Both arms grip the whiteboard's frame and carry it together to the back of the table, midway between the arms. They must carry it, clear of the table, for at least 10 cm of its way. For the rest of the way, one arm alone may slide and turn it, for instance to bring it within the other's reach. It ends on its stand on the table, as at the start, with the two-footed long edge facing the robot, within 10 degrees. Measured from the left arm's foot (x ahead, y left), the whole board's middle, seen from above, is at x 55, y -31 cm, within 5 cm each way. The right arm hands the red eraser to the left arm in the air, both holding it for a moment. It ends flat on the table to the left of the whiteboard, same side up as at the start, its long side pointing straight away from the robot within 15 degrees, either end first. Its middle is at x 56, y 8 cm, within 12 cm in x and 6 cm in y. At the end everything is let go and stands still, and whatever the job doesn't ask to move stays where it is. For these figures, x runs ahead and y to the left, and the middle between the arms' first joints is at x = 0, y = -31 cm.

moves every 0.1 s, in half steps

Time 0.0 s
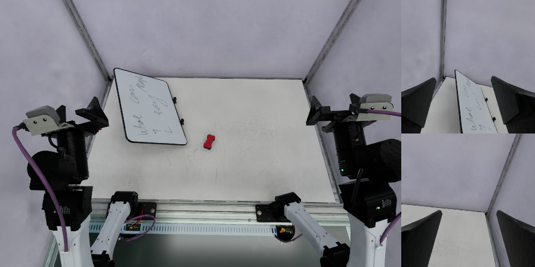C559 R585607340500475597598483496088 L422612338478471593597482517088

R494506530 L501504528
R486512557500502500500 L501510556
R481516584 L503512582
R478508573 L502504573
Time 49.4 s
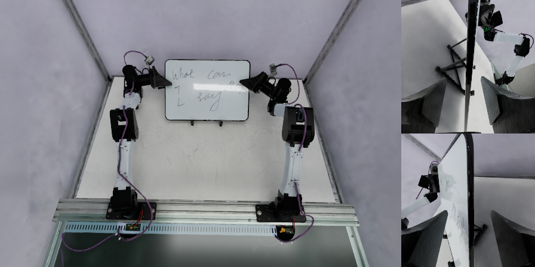C559 R554700443426490567539574555069 L464706442598498519509418443055

R546524491499504497500 L454478515503482497500
R572516488499508497500 L427474514503480499500
R589510483499508496500 L406458513506476500500
R584502479501506496500 L409448510509478499500
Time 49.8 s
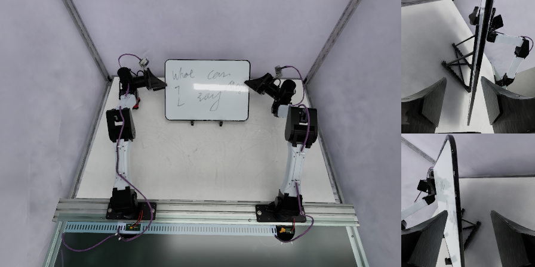C559 R562702443430491571542575551069 L455709443597498525512416446055

R569490478503502497500 L421442506510482501500
R549490475503498497500 L441436504512486502500
R535496474503496497500 L455440501510490501500
R526502473 L463444502508490501500
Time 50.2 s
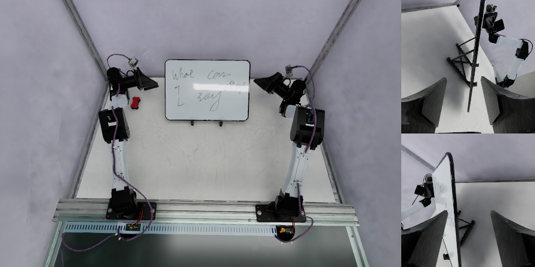C559 R571700443433490574545574551069 L446707443596498529515417446055

R524506475499496497500 L468450501506490500500
R521506476 L467450503506490500500
R518504479 L471450504506490500500
R510508484 L482452508506490500500
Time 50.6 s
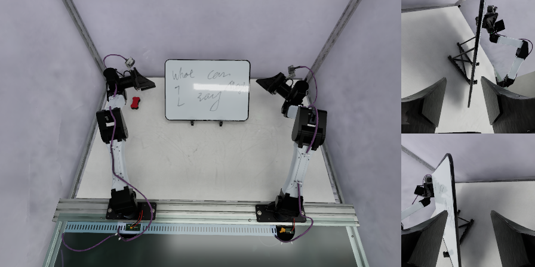C559 R574699442434490574546573550069 L442707443595499530516417447055

R501512490499496497500 L496454511507490498500
R498516493499498497500 L503458516507490498500
R497518497 L507458517509490499500
R501518496 L504460518509488499500
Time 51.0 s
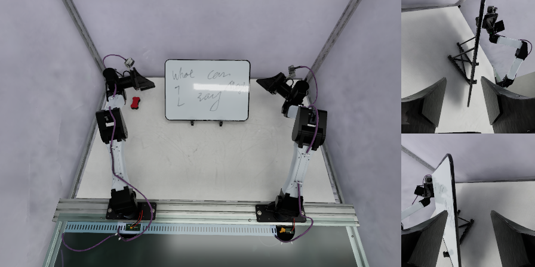C559 R574699442434490574546573550069 L442707443595499531516416447055

R501518496 L500458517509488499500
R501518496 L500458519509488499500
R501518496 L500460517509488499500
R501518496 L500460517509488499500
R501518496 L500460517509488499500
R501516496 L500460517509488499500
R501516496 L498460516509490499500
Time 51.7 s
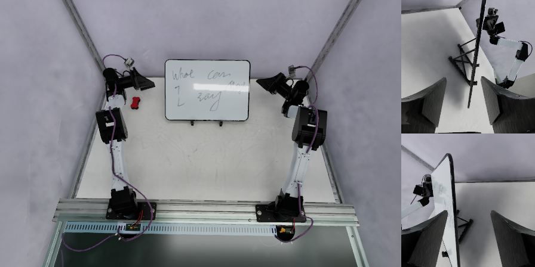C559 R574699442434490574547572551069 L442707444595498532516416448055

R501516496 L500460513509490499500
R501516496 L501462509508494501500
R501516496 L500464506508496501500
R501516496 L501464504508496501500
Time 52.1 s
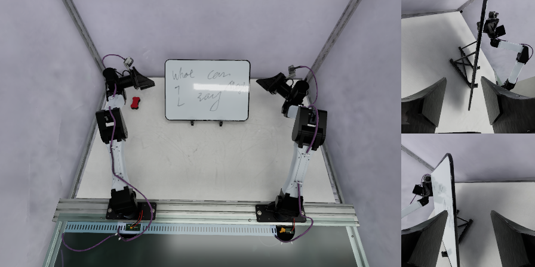C559 R574699442434490574547572551069 L441706444594498534517417448055

R499514496 L501466504508496501500
R499514497 L501466504508496501500
R499514497 L501466503508498501500
R499514497 L501466503508498501500
R501514498 L501466503508498501500
R501514498 L501466503508498501500
R499514497 L501466503508498501500
R498514499 L501466503508498501500
R498514499 L501466503508498501500
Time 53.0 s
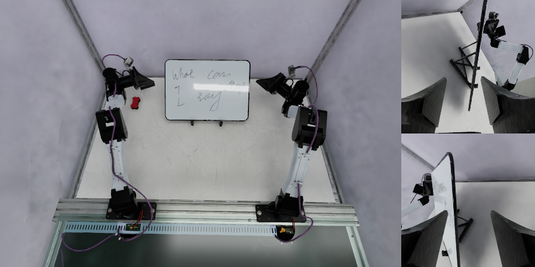C559 R574699442433490574546572551069 L441706445594498535517417448055

R501514498 L501466503508498501500
R501514498 L501468503508498501500
R501514498 L501470503508498501500
R498514499 L501478503506498502500
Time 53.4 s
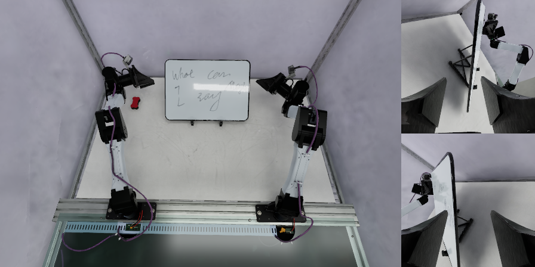C559 R574699442433490574546572551069 L441703445594497535518418446055

R498514499 L501488503
R500512500 L501494503
R501514498
R501514498 L501506503
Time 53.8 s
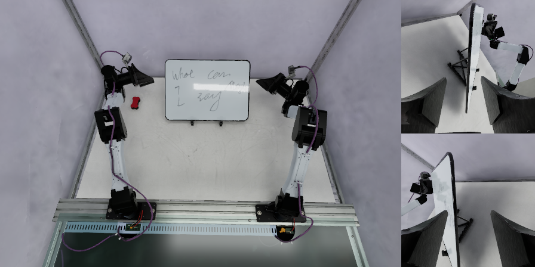C559 R574699442433490574546572551069 L441701445594497535518419444055

R500514500 L502508501
R500512500 L502508501
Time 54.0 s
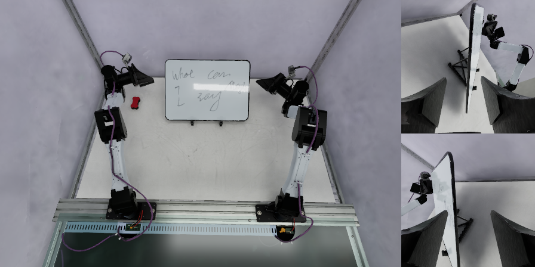C559 R574699442433490574546572551069 L441701445593497535518419444056

done
